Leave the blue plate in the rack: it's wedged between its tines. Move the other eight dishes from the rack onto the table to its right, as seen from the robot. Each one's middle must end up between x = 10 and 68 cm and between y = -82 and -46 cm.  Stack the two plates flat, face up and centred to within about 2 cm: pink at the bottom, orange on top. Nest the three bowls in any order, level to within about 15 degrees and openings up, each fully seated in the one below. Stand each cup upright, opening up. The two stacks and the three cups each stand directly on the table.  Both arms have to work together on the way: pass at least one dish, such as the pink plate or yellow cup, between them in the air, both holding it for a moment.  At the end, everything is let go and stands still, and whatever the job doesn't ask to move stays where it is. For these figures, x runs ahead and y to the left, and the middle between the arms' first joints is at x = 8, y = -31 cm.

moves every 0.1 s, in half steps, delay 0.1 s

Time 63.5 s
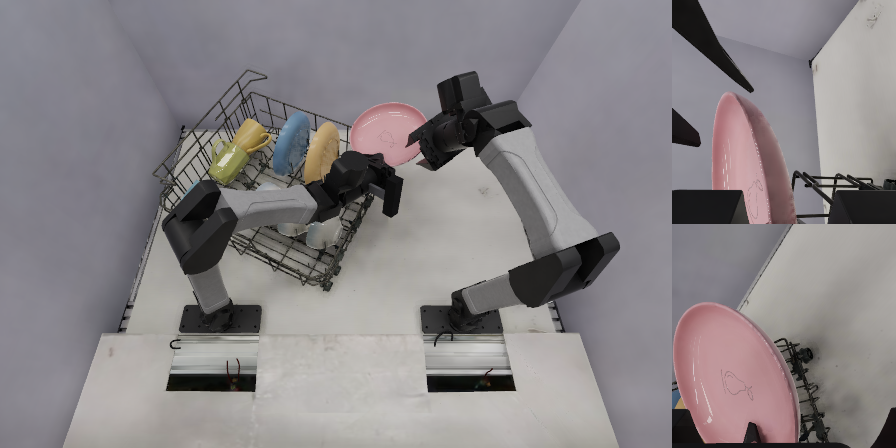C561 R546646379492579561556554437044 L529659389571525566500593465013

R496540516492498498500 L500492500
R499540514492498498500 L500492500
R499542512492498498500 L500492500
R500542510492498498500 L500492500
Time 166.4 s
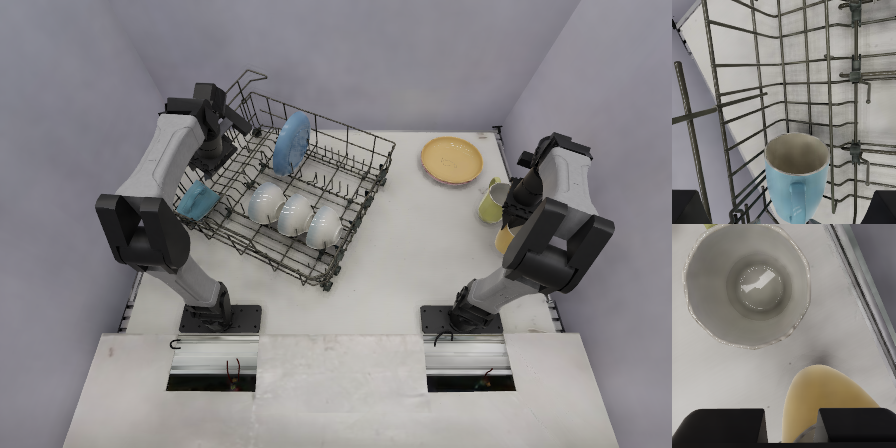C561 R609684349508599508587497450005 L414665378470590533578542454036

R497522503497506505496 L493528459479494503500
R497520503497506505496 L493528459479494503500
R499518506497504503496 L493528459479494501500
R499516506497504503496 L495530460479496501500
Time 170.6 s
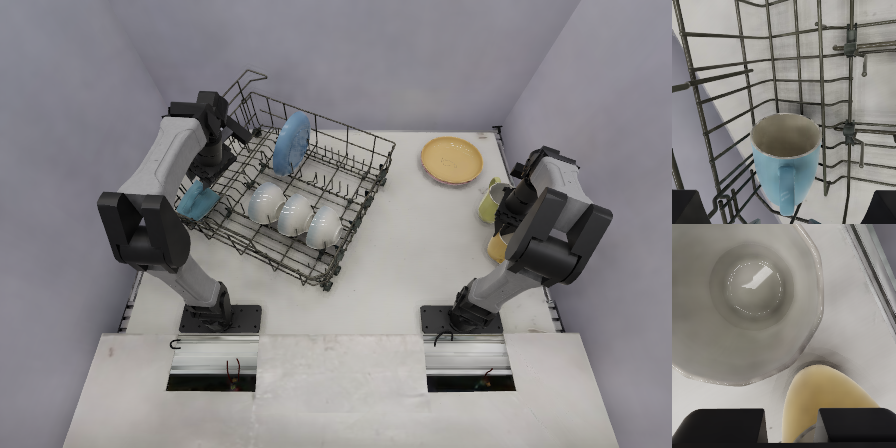C561 R609695350505600506585499447005 L413668373468592524579540453036

R502520499
R500500500
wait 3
R500500500500500500524 L499500504
R502500500500500500524 L499500506502502499500
R500500500500500500522 L493510504505502497500
L491520504507502497500
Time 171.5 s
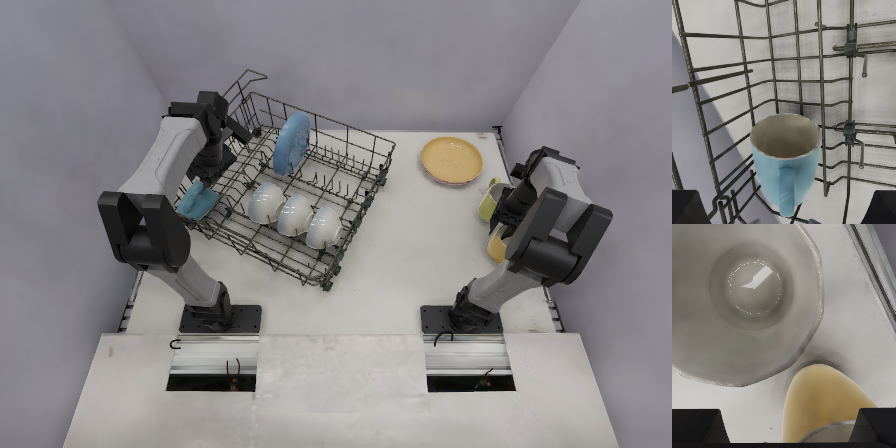C561 R608696350505600506585499447029 L413668373468592524579540453036

R500500500 L485530501507502497500
R499498498 L485528505509502496500
R497484495498500501500 L485524511511502496500
R496472493 L486522515514502495500
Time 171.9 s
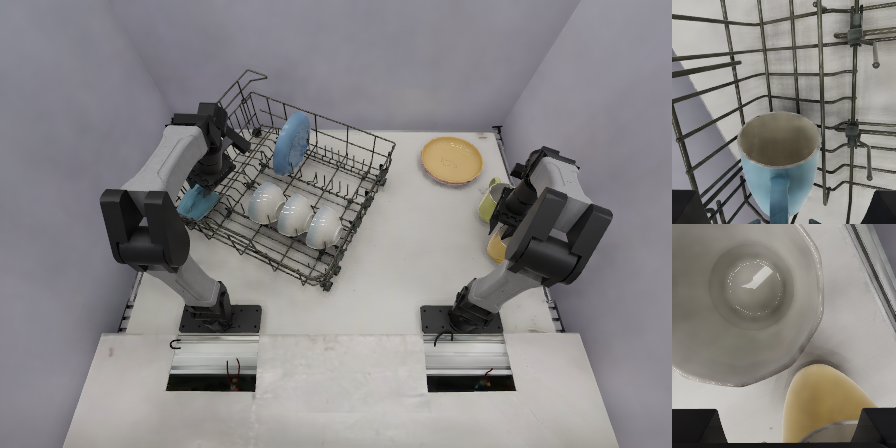C561 R608696350505600506585499447029 L410677372467592521579539453036

R494454490 L492514515511504496500
R494440490 L497506514509504496500
R494432490 L501494513509504496500
R492434490 L502492511509504496500
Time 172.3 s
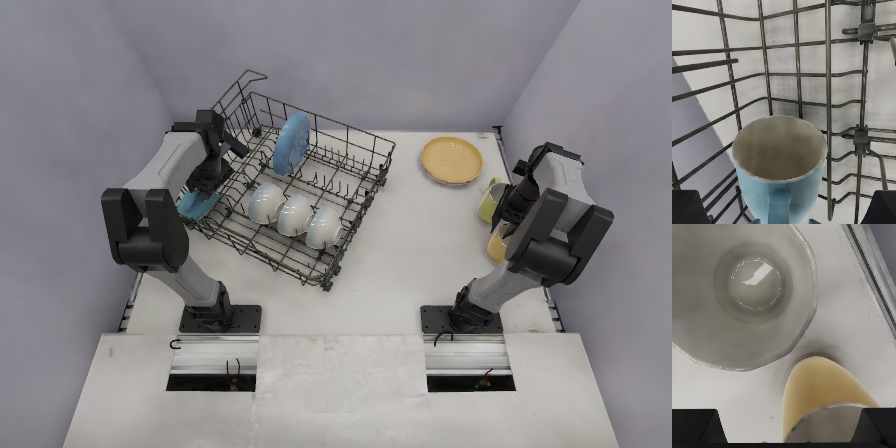C561 R608691349505600505585499447029 L408680373467592522579540454036

R493440488498500501500 L503492507507504496500
R491452486 L503492503505502495500
R491462486 L503490503505502495500
R492468490 L503488503505502495500
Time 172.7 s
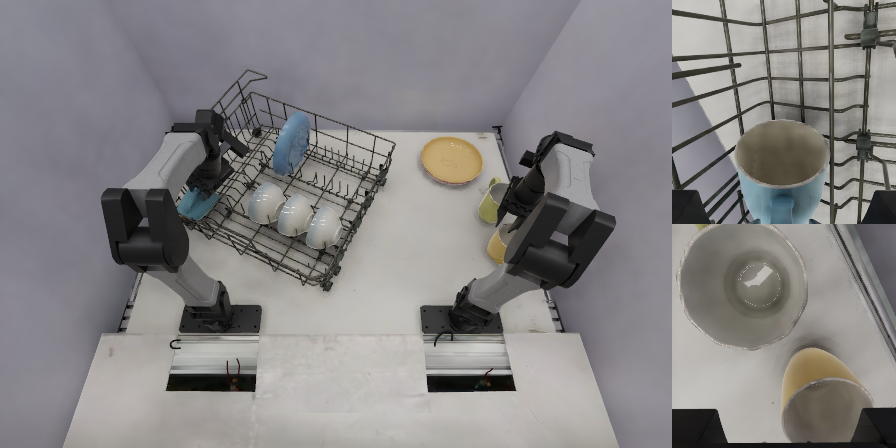C561 R608683349505600505585499447029 L408680373467592523579540454036

R496470493500498500500 L503488503505502497500
R499470498 L503488503505502497500
R500470500502498499500 L503488503505502497500
R500470502504498499500 L503488503505502497500
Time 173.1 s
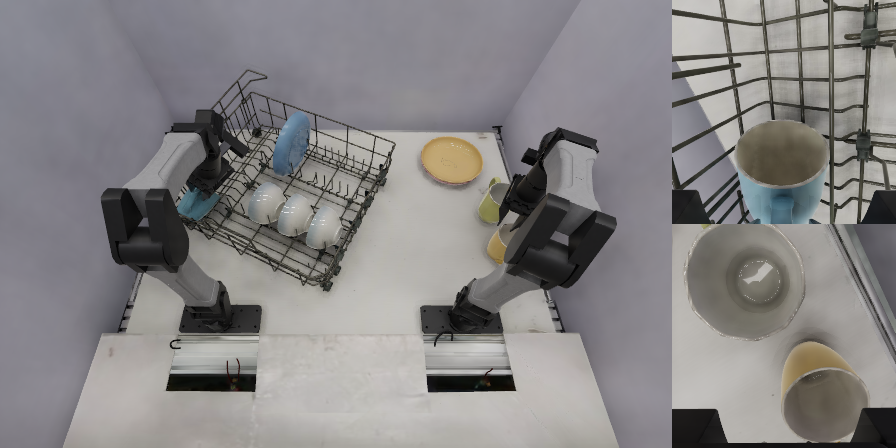C561 R608680349504600504584499447029 L408681373468592523579540454036

R500474500 L503488503505502497500
R499480498 L503488503505502497500
R497484497 L501488502505502497500
R497486497 L501490502
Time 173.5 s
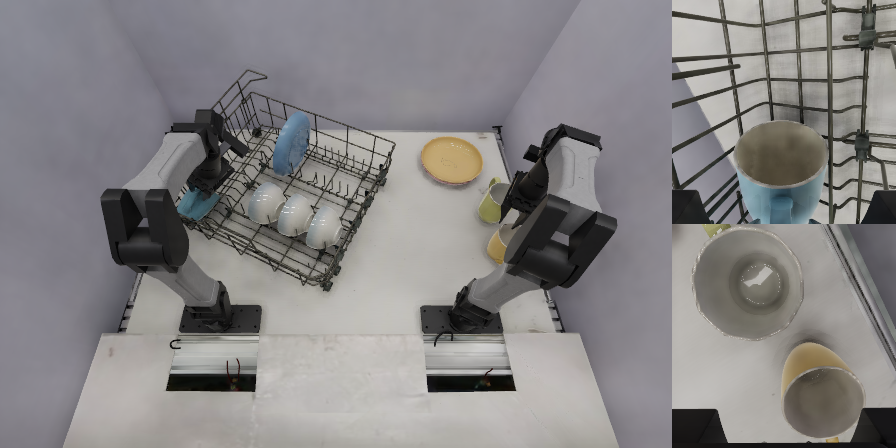C561 R608679349505600505584499447029 L408680373468592524579539454036

R498486500 L500492502
R498486500 L500496502
R498486500
R498486500
R498486500
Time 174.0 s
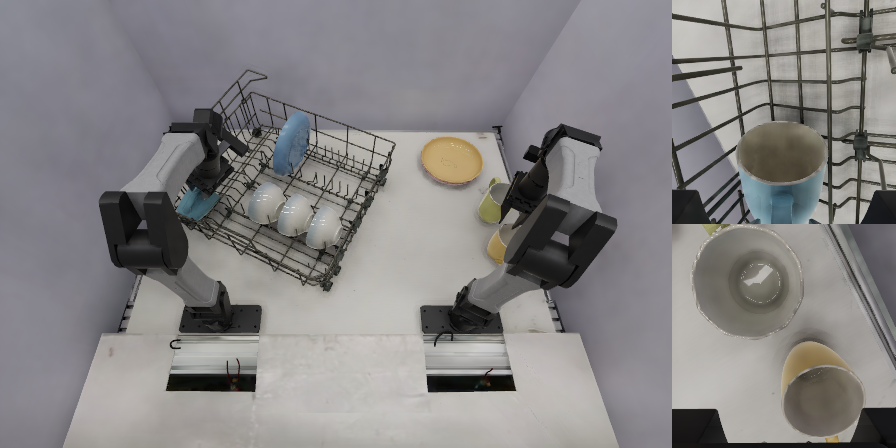C561 R608679349505600505584499447029 L409680373469592525580539454036

R498488500
R498492500
R499494498
hold
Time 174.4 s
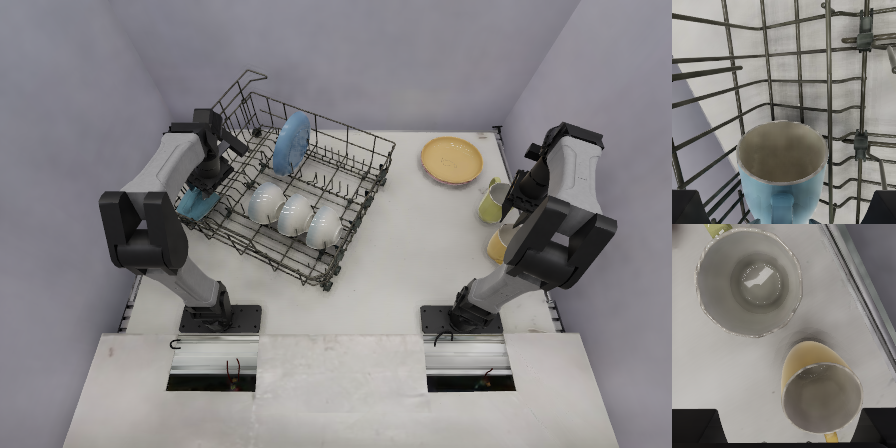C561 R608677349505600506584499447029 L409680373469592525580539454036

hold
hold
hold
hold
hold
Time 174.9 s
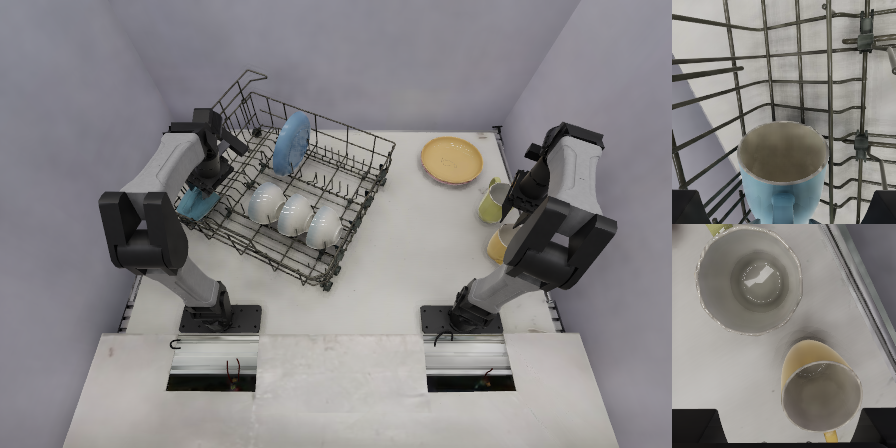C561 R608677349505600506585499447029 L409679374469592526580539454036

hold
hold
hold
L500500500500500500464
L500500500500500500464
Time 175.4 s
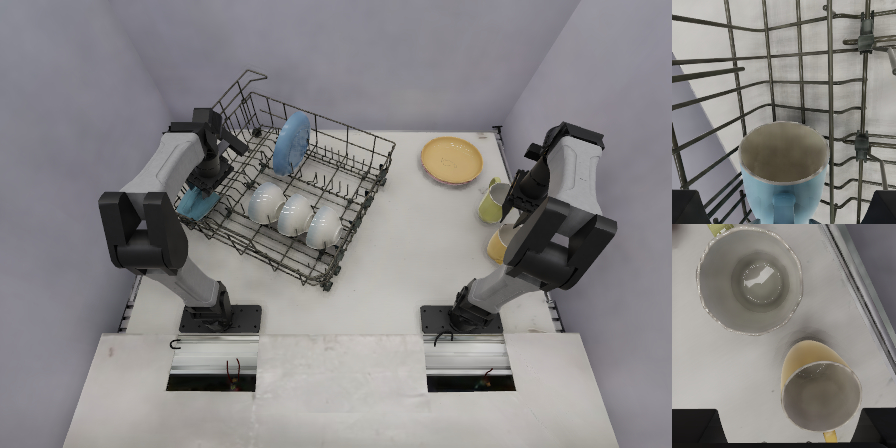C561 R608677349505600506585499447029 L409679374469592526580540454029

L500500500500500500478
L500502500500500500488
L500502500500500500488
L500502500500500500488
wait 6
L500498498
L501496496498500500490
L504480499
L505466503498498501490
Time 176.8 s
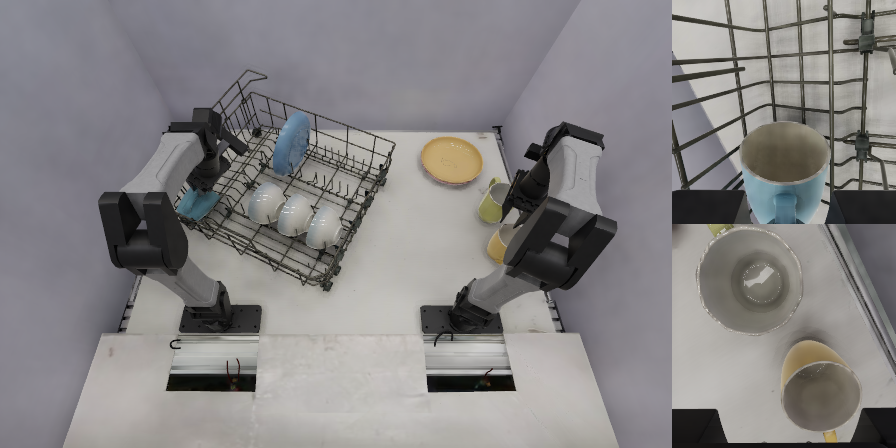C561 R608677349505600506585499447029 L409679374470592526580539454012

R500502502 L512442509501498502490
L515428514505496505490
R490500508501502502515 L530426511505496505490
R482498514505502505515 L542430506505494505490
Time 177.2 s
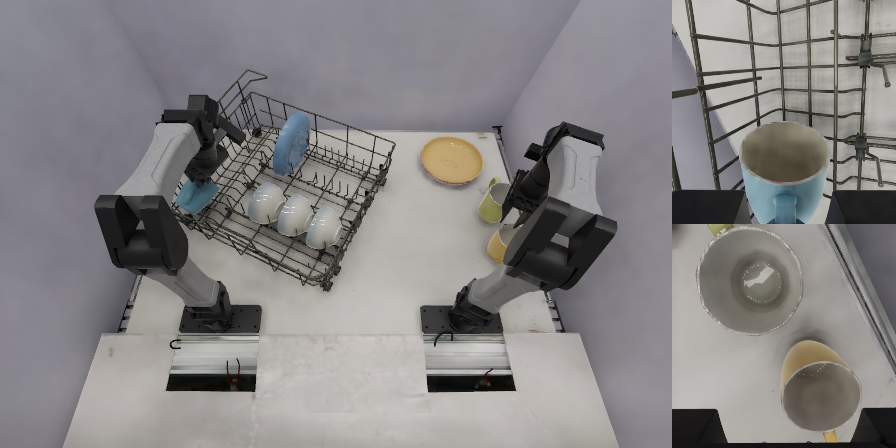C561 R608677349505600506585499447032 L411670376471591530581540456012

R480498516504502507509 L535448500501494506490
R460492532509502514500 L535450498503492507490
R439488547513502522500 L535450498503492507490
R433488550513502524500 L535450500504492509490
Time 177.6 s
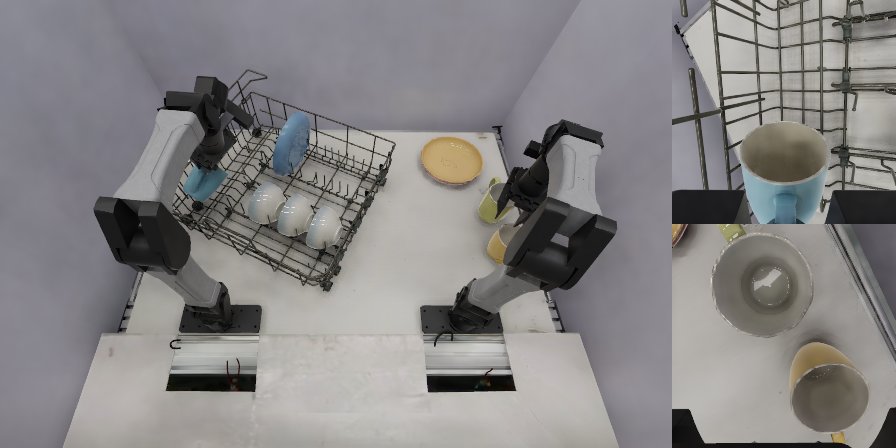C561 R606676351503600509585502447044 L419660378474590535581540458012

R423486548510500529500 L538446503508496508490
R417486546509500533500 L538446503509496506490
R410484549508500535500 L540444505511498507490
R428492534503500530500 L526460504506496508490
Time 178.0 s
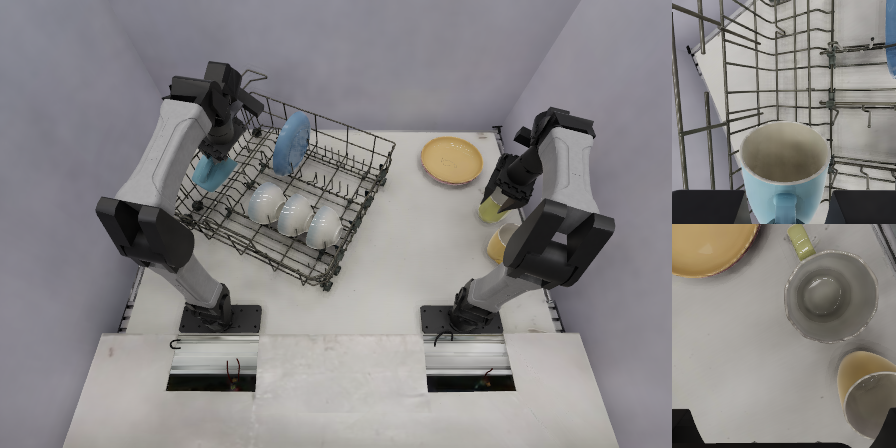C561 R596672359492598519585516450044 L427651379476588541582541460012

R425490530501500529500 L534462504509502506490
R421486529499500531500 L541462501511506507490
R410480534500498535500 L557452503516512504490
R426486526497498530500 L546460507516510504490
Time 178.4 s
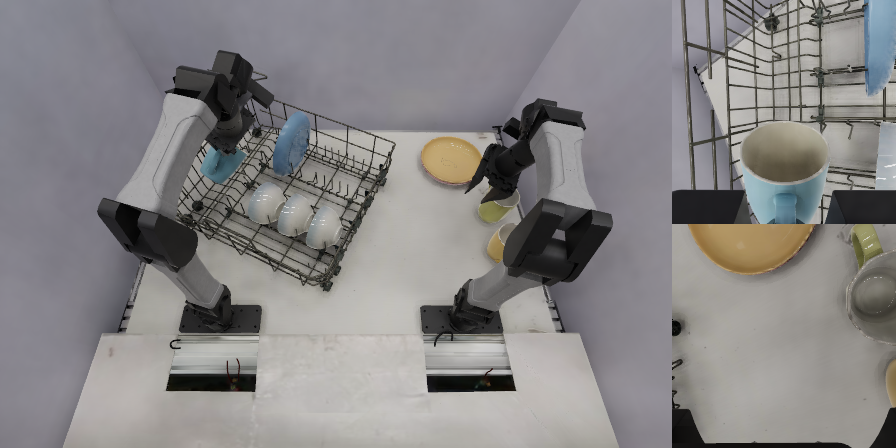C561 R585668364481595523584528454044 L435644379480586547580542458012

R426486519495498530500 L548462505516512504490
R420482516495498532500 L553466502516514502490
R408476517494496535500 L567460502520518501490
R423480515495496530500 L557462503518514500490
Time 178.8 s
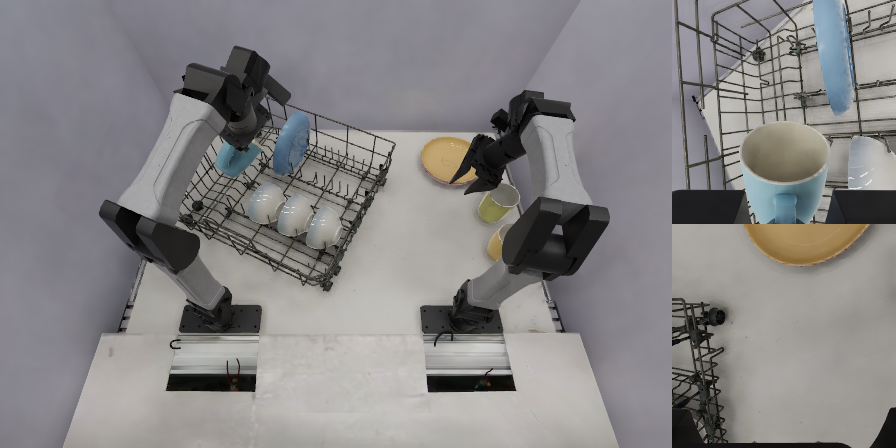C561 R575664368469592525581540458044 L445640379487583554576543452012

R423480511493496531500 L559466502519514498490
R420476508490496533500 L563466503521516497490
R410470507490494535500 L576470501521520497490
R425476505489496528500 L565470505521516497490
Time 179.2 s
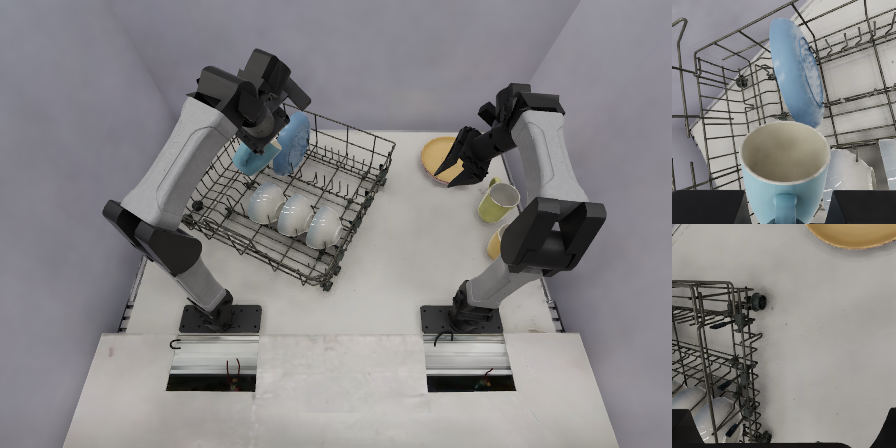C561 R564659370456586525577550462044 L456638377495581558571544444012

R426474501487496530500 L565474503520516494490
R425472497484494531500 L567478504520516494490
R415466496484492533500 L581482498520520494490
R427474495485492529500 L570486500517518496490
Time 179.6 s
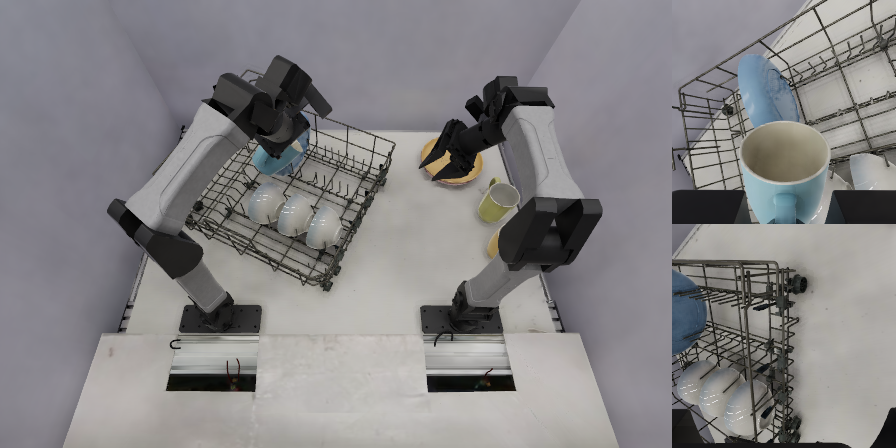C561 R553653371445580523572560465044 L467637375505579561565544438012

R428472491483492529500 L570492498517518496490
R429470489483492529500 L571498496515518497490
R419466487480490530500 L580500492515520497490
R433472488481492526500 L569494494515518497490
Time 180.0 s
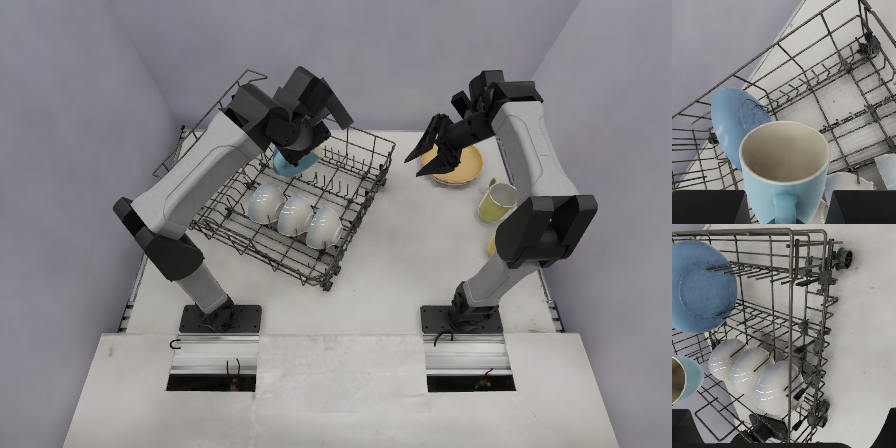C561 R543647369434573518566567468044 L479637372515577562558545432012

R436480491484494523500 L571496494515518495490
R442490494485496519500 L567500493515516497490
R441496498488496516500 L566502491513516497490
R448498502490496514500 L560500491513514497490
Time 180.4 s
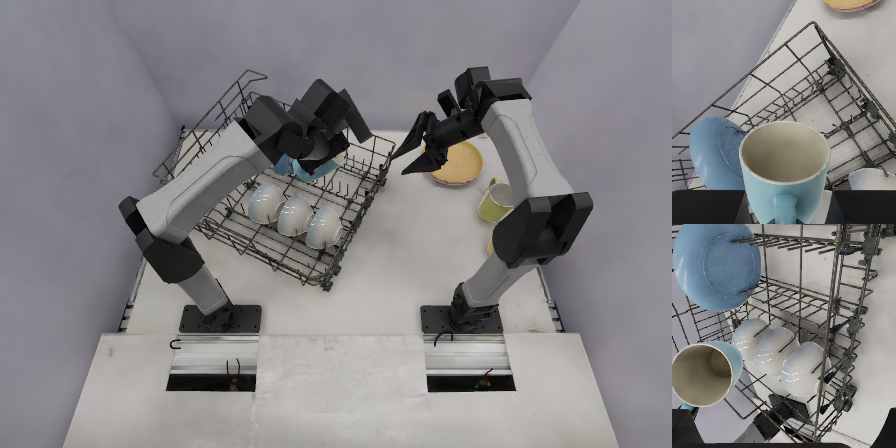C561 R534643367427567512561572468044 L489637368524575562551545426012

R456512504489496510500 L548498499513510497490
R462522503490498508500 L539500501511506498490
R465530502488498505500 L534500502511506498490
R473530502489498504500 L528498504511504498490
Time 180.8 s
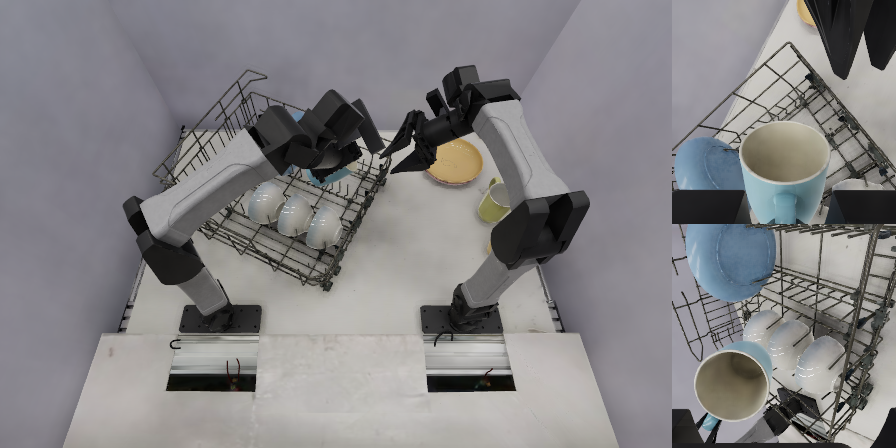C561 R528642367424564510559575469044 L495638365530573562546546424012

R481524502489500504500 L520500509510500500490
R485522503491500504500 L514498511508498500490
R487522501489500502500 L512502511508498502490
R488520499491498502500 L510508509505500503490
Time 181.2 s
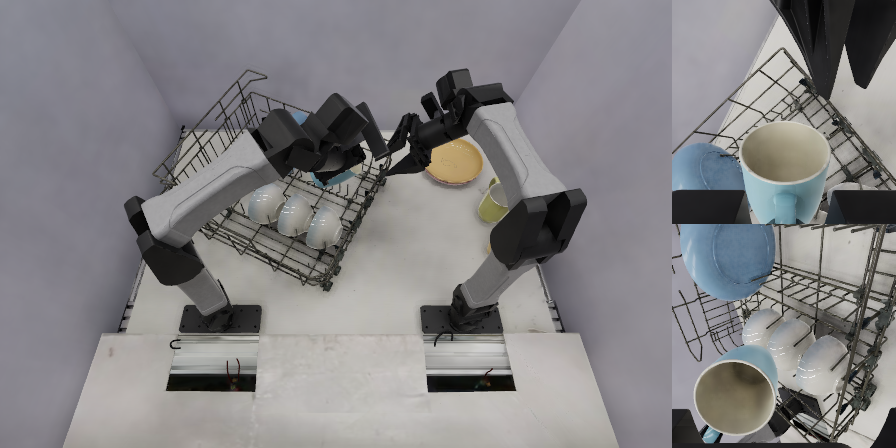C561 R527644367424564509559575469044 L497638364531573561545546423012

R488516499491498502500 L509514506503500505490
R490516500491498502500 L507518504501500506490
R492516500491500502500 L507518504501500506490
R492516500491500502500 L509516504
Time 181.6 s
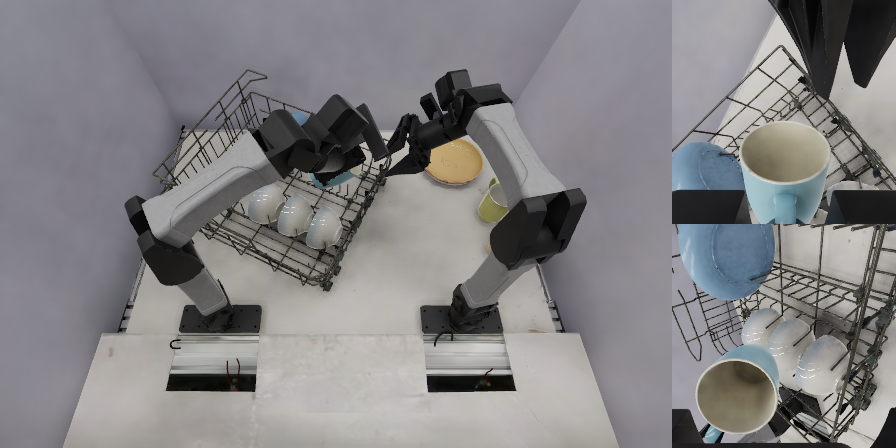C561 R526644367424564509559575469044 L497639364530573561544546423012

R490516500491500502500 L509514504
R490516500491498502500 L509514504
R492516500491498502500 L509514504
R492518498491498502500 L509514504
R492516498491498502500 L509514504
R492516498491498502500 L509514504
R492516500491498502500 L507512504
R492516498491498502500 L505508505
R490516498491498502500 L501500506
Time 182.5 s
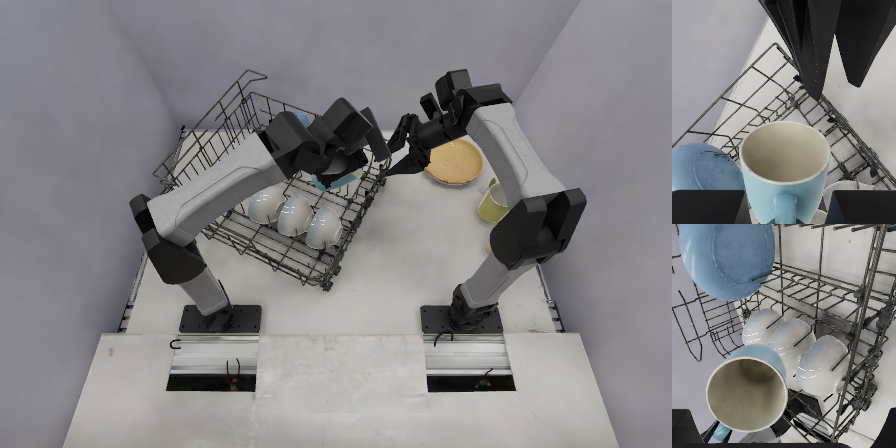C561 R526644367424564509559575469044 L498641363529575560543546422012

R492516500491498502500 L499496506
R492516500491498502500 L499496506
R492516498491498502500 L499494506
R492516498491498502500 L499494506
R492516500491498502500 L499494506
R492516498491498502500 L499494506
R490516498491498502500 L499494506
R492516498491498502500 L499494506
R492518500491498502500 L499494506
R492516498491498502500 L501492506
R490516498491498502500 L501492506
R492516498491498502500 L501492506
R492516498491498502500 L501492506
R492516498491498502500 L501492506
R492516500491498502500 L501492506
R492516500491498502500 L501492506
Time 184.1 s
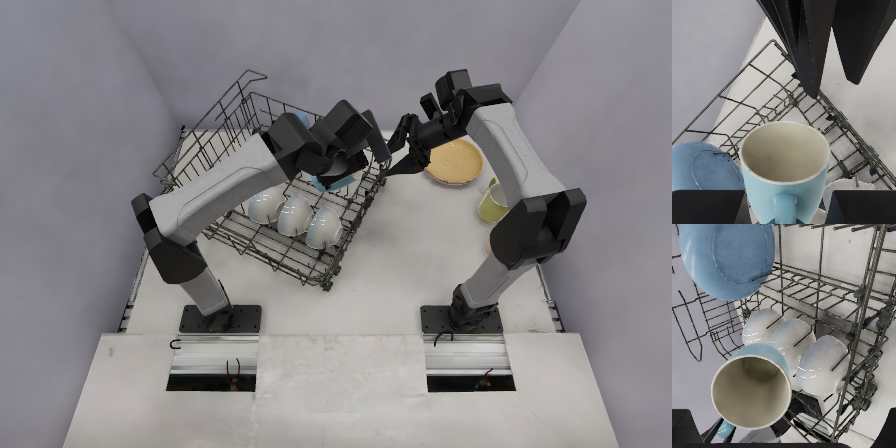C561 R526644367424564509559575469044 L498642364528575560542546422012

R492518500491498502500 L501492504
R492518500492500500500 L501494502
R492518500492500500500 L500496502
R492518500492500500500 L502496500
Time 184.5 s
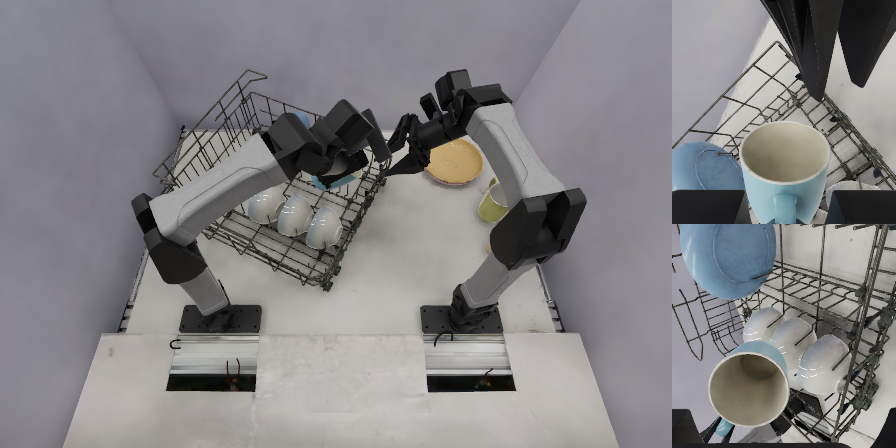C561 R526644366423564509558575469044 L498641364528574561543547423012

R494516501492500500500 L500496500
R494516501492500500500
R496514501494500501500
R495514503494500501500
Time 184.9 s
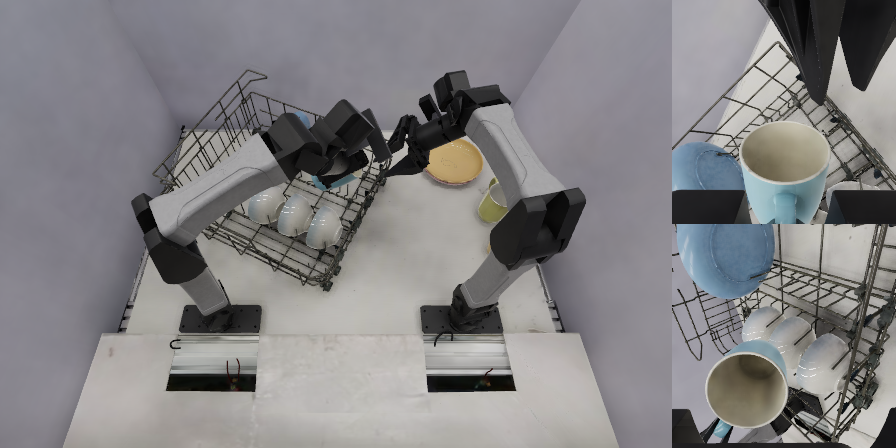C561 R526644366423564508558575468044 L498641364528574561543547423012

R495514503494500501500
R495512503
R496512501
R493512504494500501500
R490514506493500503500
R477522509493500504500
R467532511490500508500
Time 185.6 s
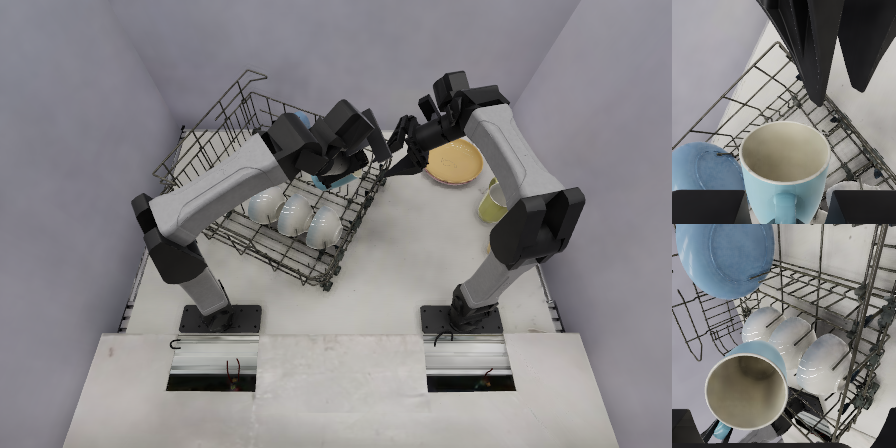C561 R525644367423563508558575468044 L498641364528574561543547423012

R457540508488498509500
R453544509488500509500
R452542513489500510500
R454538512492500508500
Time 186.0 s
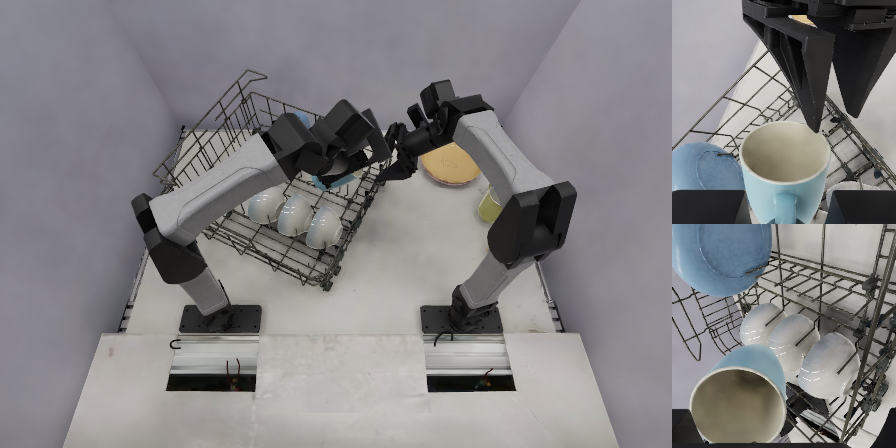C561 R520650366421561504556575465044 L498641364528574561543547423012

R466526515496500507500
R470522513497502505500
R475520511
R475522509
